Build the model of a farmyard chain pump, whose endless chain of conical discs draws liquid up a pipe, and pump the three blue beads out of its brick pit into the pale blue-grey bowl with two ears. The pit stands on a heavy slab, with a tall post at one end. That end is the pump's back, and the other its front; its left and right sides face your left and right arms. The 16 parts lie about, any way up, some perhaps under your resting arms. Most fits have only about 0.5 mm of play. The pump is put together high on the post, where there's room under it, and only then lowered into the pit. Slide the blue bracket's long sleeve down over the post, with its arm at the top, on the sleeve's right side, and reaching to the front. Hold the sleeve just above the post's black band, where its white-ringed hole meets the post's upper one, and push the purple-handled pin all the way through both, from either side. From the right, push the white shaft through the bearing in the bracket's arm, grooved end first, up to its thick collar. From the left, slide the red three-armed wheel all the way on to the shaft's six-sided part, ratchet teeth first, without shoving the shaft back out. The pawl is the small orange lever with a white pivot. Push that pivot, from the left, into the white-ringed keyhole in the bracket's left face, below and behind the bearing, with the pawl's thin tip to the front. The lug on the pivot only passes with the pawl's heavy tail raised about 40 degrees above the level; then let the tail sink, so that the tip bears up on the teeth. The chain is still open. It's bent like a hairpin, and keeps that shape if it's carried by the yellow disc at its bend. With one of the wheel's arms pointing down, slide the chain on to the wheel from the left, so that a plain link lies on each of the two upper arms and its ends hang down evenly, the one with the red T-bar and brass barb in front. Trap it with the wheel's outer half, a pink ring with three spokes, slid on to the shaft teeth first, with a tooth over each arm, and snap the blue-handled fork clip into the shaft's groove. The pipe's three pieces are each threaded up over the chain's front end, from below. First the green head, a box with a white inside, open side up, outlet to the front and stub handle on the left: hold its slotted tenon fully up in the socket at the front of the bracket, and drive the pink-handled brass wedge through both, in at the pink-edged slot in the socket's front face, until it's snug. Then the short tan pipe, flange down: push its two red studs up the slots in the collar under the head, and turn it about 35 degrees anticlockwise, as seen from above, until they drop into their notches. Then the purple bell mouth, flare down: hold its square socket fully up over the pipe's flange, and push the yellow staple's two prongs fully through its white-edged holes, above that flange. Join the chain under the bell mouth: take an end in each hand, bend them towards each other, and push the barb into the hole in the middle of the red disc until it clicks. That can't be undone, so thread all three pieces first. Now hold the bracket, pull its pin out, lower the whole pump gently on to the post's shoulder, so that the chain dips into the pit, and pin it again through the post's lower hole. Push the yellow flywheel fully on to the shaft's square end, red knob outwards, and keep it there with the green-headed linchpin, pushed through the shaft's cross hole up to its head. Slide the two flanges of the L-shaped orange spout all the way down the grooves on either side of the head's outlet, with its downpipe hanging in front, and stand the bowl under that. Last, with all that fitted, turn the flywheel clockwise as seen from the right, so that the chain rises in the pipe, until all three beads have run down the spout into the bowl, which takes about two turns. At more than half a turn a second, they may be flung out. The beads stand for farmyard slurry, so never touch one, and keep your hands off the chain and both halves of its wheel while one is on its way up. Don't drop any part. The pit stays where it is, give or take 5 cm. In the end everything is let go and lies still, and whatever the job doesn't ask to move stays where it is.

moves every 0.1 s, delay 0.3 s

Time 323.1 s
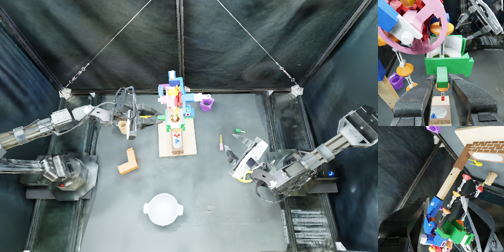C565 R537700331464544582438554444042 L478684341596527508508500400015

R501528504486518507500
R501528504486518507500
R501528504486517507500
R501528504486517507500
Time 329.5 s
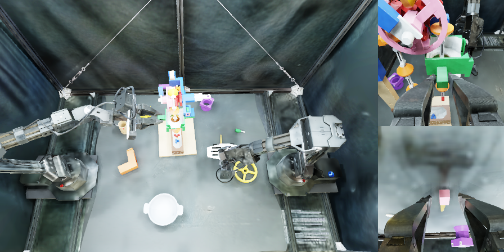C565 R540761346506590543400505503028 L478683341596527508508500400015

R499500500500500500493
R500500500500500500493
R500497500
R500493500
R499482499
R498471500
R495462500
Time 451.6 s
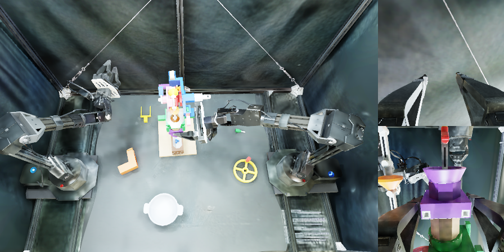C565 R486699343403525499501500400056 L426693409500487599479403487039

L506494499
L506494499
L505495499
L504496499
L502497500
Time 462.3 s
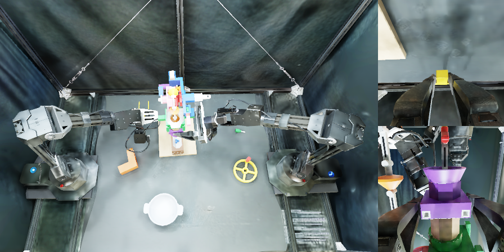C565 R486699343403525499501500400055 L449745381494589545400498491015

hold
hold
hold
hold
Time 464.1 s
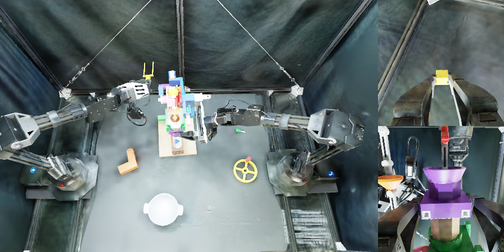C565 R486699343403525499501500400055 L457702401542551575412543520015

L496454485513515492490
L495456481512515493490
L493461474512517495490
L491466469511518497490
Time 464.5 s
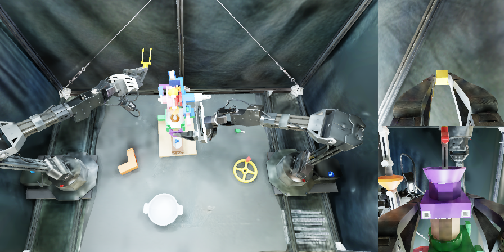C565 R486699343403525499501500400055 L457685400558532575422548540015

L489476466509517501490
L488485466508515504490
L490493472506512505490
L489502471504512507490
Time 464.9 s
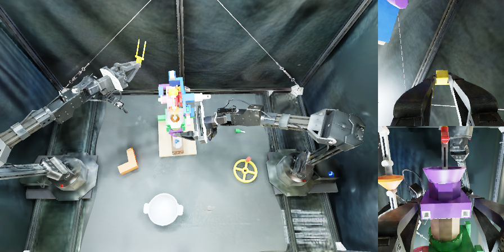C565 R486699343403525499501500400055 L454665390576513564438544565015

L486507469503512509490
L486510473502510510490
L485517474500509512490
L484523473499508514490
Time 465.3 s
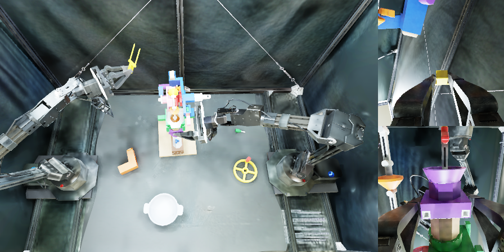C565 R486699343403525499501500400055 L451659379584511553446534577015

L484524476498507513490
L487529477496507516490
L490535477495508519490
L494528486495505514490
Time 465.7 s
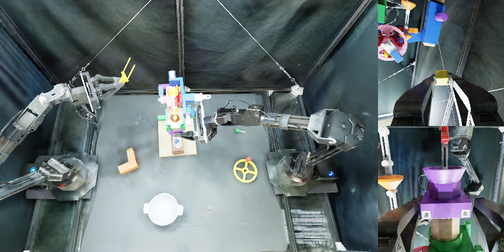C565 R486699343403525499501500400055 L446660367588520543453523585015

L498528488495506514490
L500531486494508517490
L505533484494510519490
L510533485495511520490
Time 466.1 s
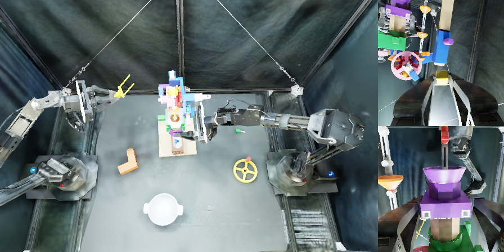C565 R486699343403525499501500400055 L441668358586538535457515589015

L515533486495512520490
L517533486496513520490
L519532487498513520490
L519530487499513520490
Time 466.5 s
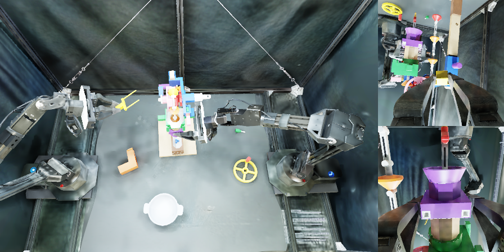C565 R486699343403525499501500400055 L443677351579557523465510593015

L519529486501512520490
L518529487502511520490
L514521491502508514490
L515516495501506510490
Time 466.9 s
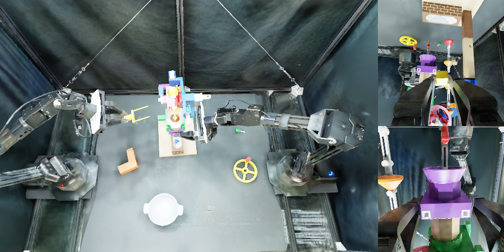C565 R486699343403525499501500400055 L449685347569572512477505597015

L516514498500503508490
L517513497500503507490
L514512497500503506490
L513509500500501504490
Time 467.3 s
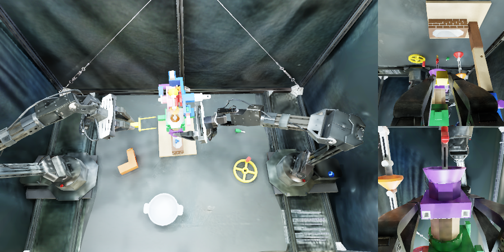C565 R486699343403525499501500400055 L455692343556582508488499599015

L512507501499500503490
L513506501
L513507501
L513507501
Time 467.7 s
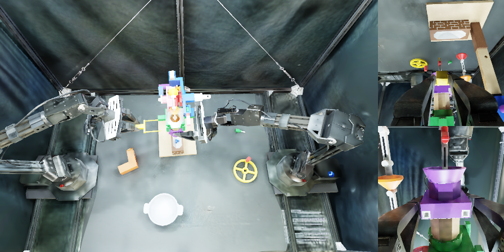C565 R486699343403525499501500400055 L459693342553584508491497600015

L511506500
L508506501
L506506501
L505507500
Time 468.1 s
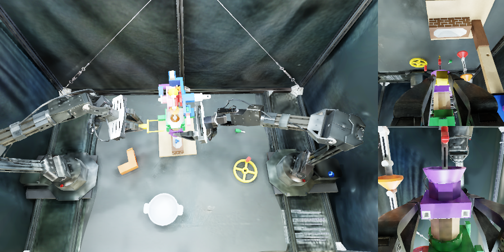C565 R486699343403525499501500400055 L462693342553585507491497600015

L504506500
L504506500
L503505500
L502503500
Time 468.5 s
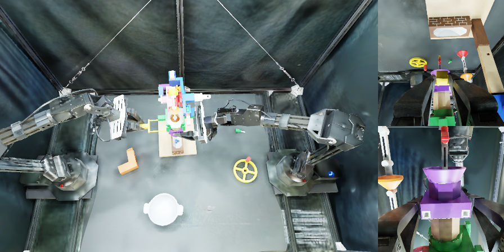C565 R486699343403525499501500400055 L462694342553585507491497600015

hold
hold
hold
hold
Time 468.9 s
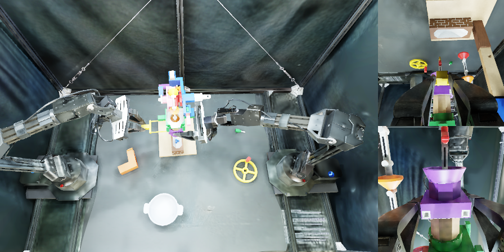C565 R486699343403525499501500400055 L463695342552585507491498600015

L501501500
L503502501500500501490
L503500501
hold
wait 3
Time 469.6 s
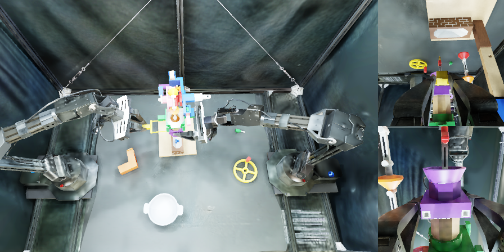C565 R486699343403525499501500400055 L464695343551586507491498600015

hold
hold
hold
L500501499
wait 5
L500500501499500501490
L501500500
hold
hold
hold
hold
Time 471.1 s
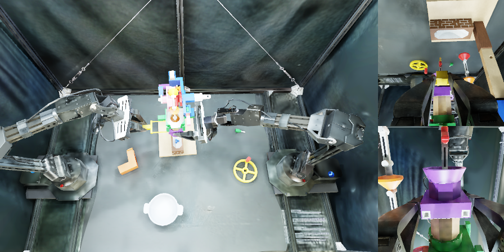C565 R486699343403525499501500400055 L464695342550586506491498600015

hold
hold
L500499501501499499490
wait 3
L498501500
hold
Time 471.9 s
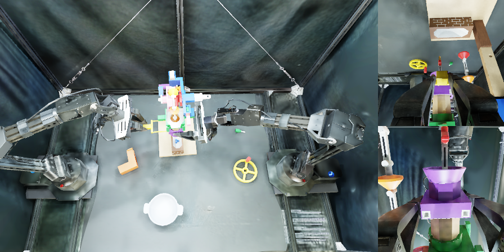C565 R486699343403525499501500400055 L465695343551586506491498600015

hold
hold
hold
hold
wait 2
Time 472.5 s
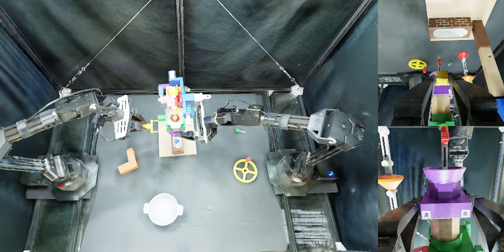C565 R486699343403525499501500400055 L465695343551586507490498599015

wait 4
L501500500500500500506
L503500499
L504501500
L504501500
L506501500
L507501501
